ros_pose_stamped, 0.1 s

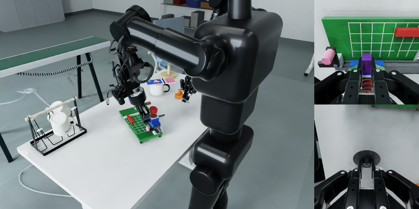R 264 -175 86, 0 48 -88, 95 -26 -15, 20. L 322 97 76, -10 -24 -97, 90 -44 1, 16. Camera -257 801 704, 50 -69 -52, -81 -59 0
right_pose: {position: {x: 0.2639, y: -0.1749, z: 0.0857}, orientation: {x: -0.780, y: -0.574, z: -0.147, w: 0.202}}
right_gripper: {position: 0.0198}
left_pose: {position: {x: 0.3221, y: 0.0975, z: 0.0764}, orientation: {x: 0.842, y: 0.523, z: -0.108, w: 0.075}}
left_gripper: {position: 0.0161}

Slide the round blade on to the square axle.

right_pose: {position: {x: 0.2628, y: -0.1489, z: 0.0847}, orientation: {x: -0.787, y: -0.528, z: -0.190, w: 0.257}}
right_gripper: {position: 0.0000}
left_pose: {position: {x: 0.3221, y: 0.0975, z: 0.0764}, orientation: {x: 0.842, y: 0.523, z: -0.107, w: 0.075}}
left_gripper: {position: 0.0000}
